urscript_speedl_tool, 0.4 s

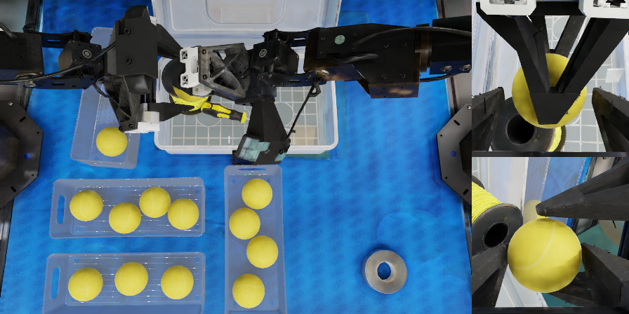R -61 498 214, -76 64 12, -65 -74 -17, 52. L -71 498 216, 74 65 15, 3 19 -98, 62. Camera 678, 0 98 20, 100 0 0

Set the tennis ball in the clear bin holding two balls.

speedl(in_tool([0.000, -0.001, 0.001, 0.00, 0.00, 0.00]), a=5) # right
rq_move(66) # right
speedl(in_tool([0.000, 0.001, 0.001, 0.00, 0.00, -0.01]), a=5) # left
rq_move(0) # left
